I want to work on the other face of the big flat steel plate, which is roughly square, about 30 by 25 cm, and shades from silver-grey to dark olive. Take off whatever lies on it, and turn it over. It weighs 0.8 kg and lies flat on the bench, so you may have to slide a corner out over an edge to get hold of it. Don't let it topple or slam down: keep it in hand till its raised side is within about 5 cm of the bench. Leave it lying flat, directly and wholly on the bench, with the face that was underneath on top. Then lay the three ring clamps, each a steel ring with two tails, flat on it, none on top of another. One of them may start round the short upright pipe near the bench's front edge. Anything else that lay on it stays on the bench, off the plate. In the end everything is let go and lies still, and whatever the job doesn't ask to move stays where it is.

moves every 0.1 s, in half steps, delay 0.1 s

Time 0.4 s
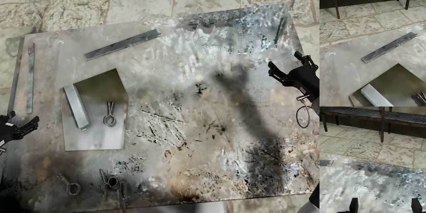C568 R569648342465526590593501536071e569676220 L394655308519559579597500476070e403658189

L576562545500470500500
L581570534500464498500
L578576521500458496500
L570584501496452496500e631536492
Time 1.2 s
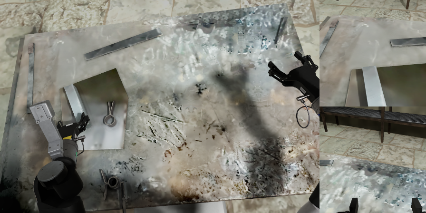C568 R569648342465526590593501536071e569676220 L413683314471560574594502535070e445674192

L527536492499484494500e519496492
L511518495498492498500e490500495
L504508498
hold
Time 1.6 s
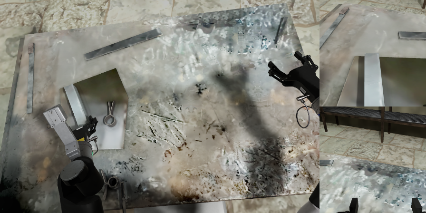C568 R569648342465526590593501536071e569676220 L417689312465562571590500544070e452673191

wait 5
L492504517
L483508537
L471508558
L463510569e448516565
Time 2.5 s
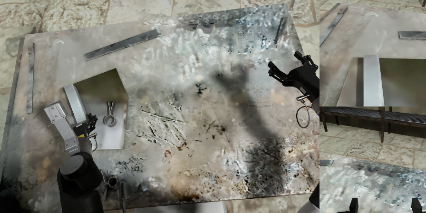C568 R569648342465526590593501536071e569676220 L415691317465562570590501544070e450674195

L466516567e440510559
L464516561
L478522546502498500489
L483522535502498500489
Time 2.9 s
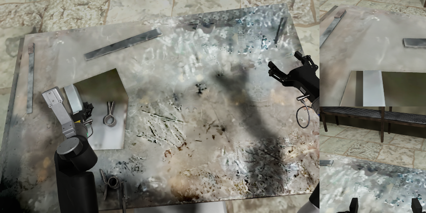C568 R569648342465526590593501536071e569676220 L409695328465562570590501544069e442676205

L488516521500500500484e465498513
L491508513500500500490e461496506
L493498507502500502460
L499498506502500500460
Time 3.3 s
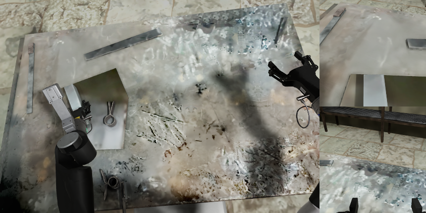C568 R569648342465526590593501536071e569676220 L407699332465562570590501544041e437676208

L500496504502500500460
L498498502502500500467
L498498502500500500467
L498496502500498500467
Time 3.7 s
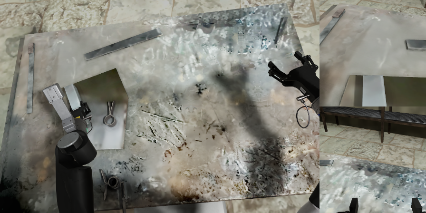C568 R569648342465526590593501536071e569676220 L407699332465562570590500544034e437676208

L500490502
L500484502
L500466502
L498448504e485498511
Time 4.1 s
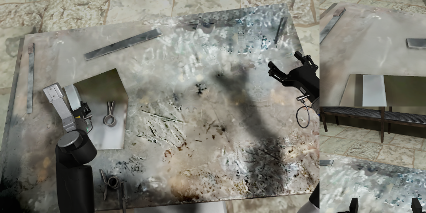C568 R569648342465526590593501536071e569676220 L408698331465564568590501544034e437676209

L497430508506500501490e482498516
L493414513510500505490
L495422514510500503490
L495438512510498501490
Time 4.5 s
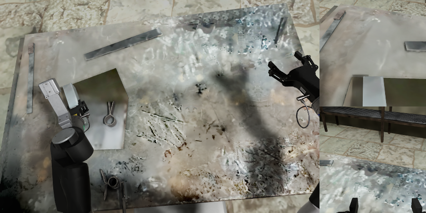C568 R569648342465526590593501536071e569676220 L408691331466565568590502544034e435676211

L495458510508498501490e485498511
L495466510508498501490e483498506
L495468510508500503490
L495470510508498501490
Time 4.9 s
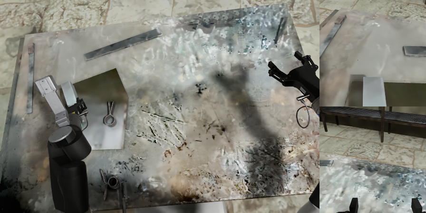C568 R569648342465526590593501536071e569676220 L408689331466565568590502544034e434676212

L495470510508498501490
L495470510508498501490
L495478508506500501490
L495480506
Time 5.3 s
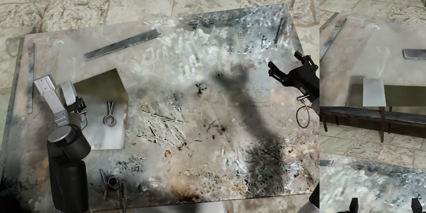C568 R569648342465526590593501536071e569676220 L408687332466564569590501544034e434676213

L498486504
L500492502
hold
hold
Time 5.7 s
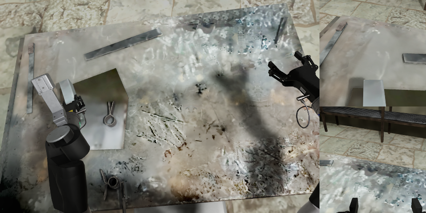C568 R569648342465526590593501536071e569676220 L407685332465563570590500544034e433676213

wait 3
L492500519500506500490
L487502537500510500490
L473504556500516502490
L468506565500520502490e412470538
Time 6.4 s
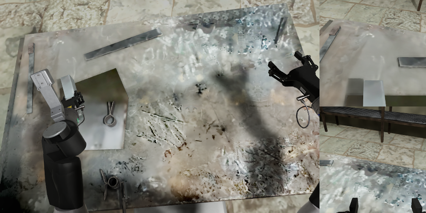C568 R569648342465526590593501536071e569676220 L406685337470562572592500539034e428674216

L461504579500524502490e397458547
L456502586500526504490
L452502588500524502490
L450500588500524502490
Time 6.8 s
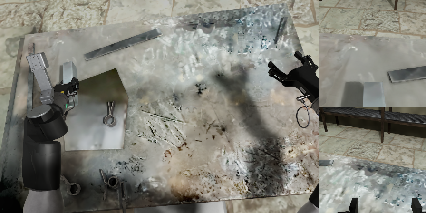C568 R569648342465526590593501536071e569676220 L401687355487562577598499518034e410665227

L449500590500524502490
L447498590500524502490
L448500588500524502490
L448500586500522502490
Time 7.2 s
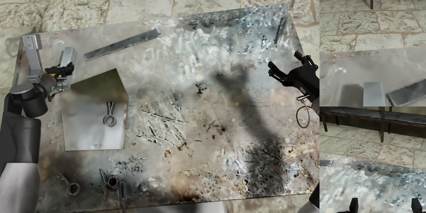C568 R569648342465526590593501536071e569676220 L395688371500563578600500500034e400654238

L455512570502516500490
L464522559502512498490
L478538538500506498490
L486542523500502498490
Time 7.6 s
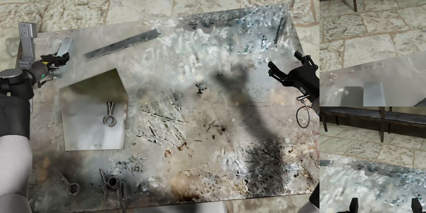C568 R569648342465526590593501536071e569676220 L389693383510562578599501487034e400644252

L491534511
L495530506
L496528498
L497524494
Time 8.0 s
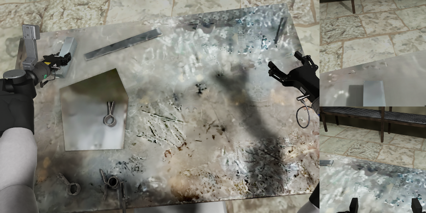C568 R569648342465526590593501536071e569676220 L388698386511561578599501485034e403642257

L497516494496498498521
L497516494496498498521
L497516492496498498519
L495530486492498497505
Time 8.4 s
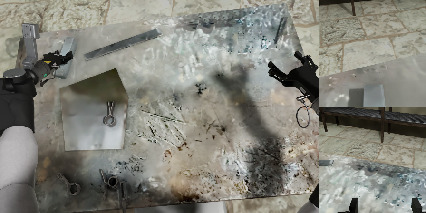C568 R569648342465526590593501536071e569676220 L388696387511560580599502485051e404642258

L495532486492498497500
L497526488494498499500
L501512494
L501508494
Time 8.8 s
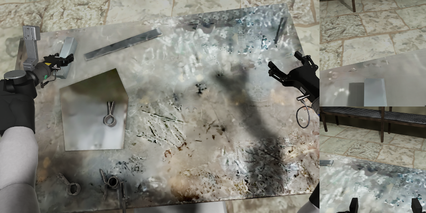C568 R569648342465526590593501536071e569676220 L388699386511561578599501486054e404642258

L498504498
L498504498
hold
hold
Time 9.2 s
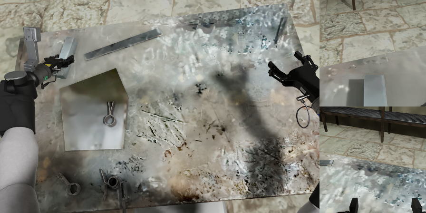C568 R569648342465526590593501536071e569676220 L387700386511562578599500486054e404643257

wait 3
L499488494
L497478486
L494460475
L493452469
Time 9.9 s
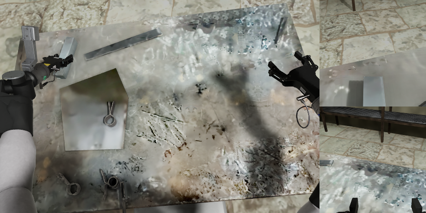C568 R569648342465526590593501536071e569676220 L387697384511562578599500486054e401643254

L493446465498504502509
L494448461493508505509
L492458459489518513510
L492468459482524516506
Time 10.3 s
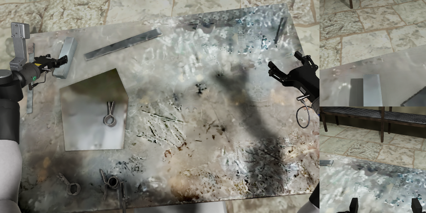C568 R569648342465526590593501536071e569676220 L387687377513565575598502481062e394641248

L490486459476532524505
L491496463471540527500
L487506463469542529500
L485504464469542529500
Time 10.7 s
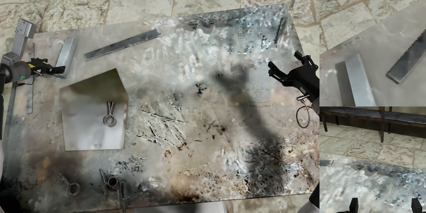C568 R569648342465526590593501536071e569676220 L386687367518580557588512455068e390632249

L486502457469542529500
L489500449469542529500
L488494433469542531500
L489490421469544531500
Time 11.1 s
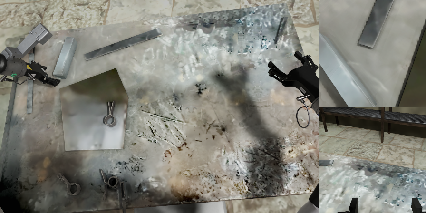C568 R569648342465526590593501536071e569676220 L384689356513594531567514427068e389622254

L489482405469544529500
L486478392469542529500
L483480402475536526500
L480480412478532524500
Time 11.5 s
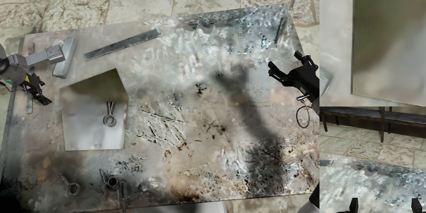C568 R569648342465526590593501536071e569676220 L383686337500600507539507408068e385612251

L488484439484522517500
L492484461489516513500
L496490482495508506500
L496494496
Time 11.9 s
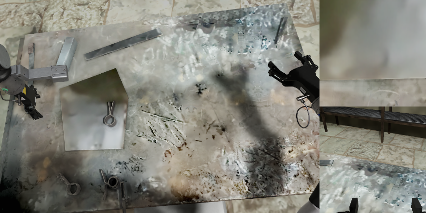C568 R569648342465526590593501536071e569676220 L381684325490599497525500403068e382601247

hold
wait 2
R494504483493490493500 L502508502
R487506465485482487500 L504520502500500502500
R487508447478472478500 L508536503497500506500
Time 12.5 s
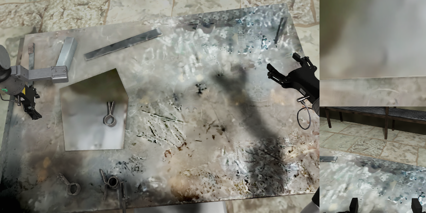C568 R568648339462530588592500540071e573674219 L381685325489599498524501403068e382600247

R484510434472466473500 L510544503497500506500e514496523
R485514424467462467500 L512548501497500506500e516496526
R480514418465456463500 L506544503497500510500
R480516416465454463500e645370495 L508542503497500506500
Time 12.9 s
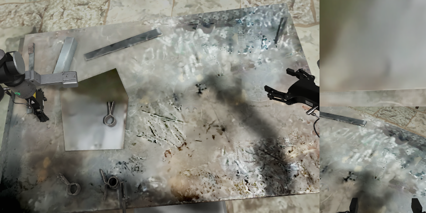C568 R563651325449554567578496563071e596663218 L383693326485599497524501403068e384600251

R482518418465456463500e628354502 L506544499
R491522429467464465500 L502538498
R490516439472470473500 L502532498498498502500e511500515
R492510459482478482500 L500522498e511494513
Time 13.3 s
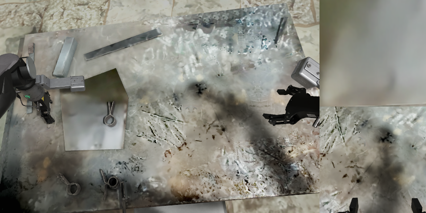C568 R559653309449578537555497583071e617640219 L384701326484599496524500403068e386603254

R497508472487486487500 L496510500
R499506486495494493500 L496502502
R500502496e508480499 L500502502
Re504488498
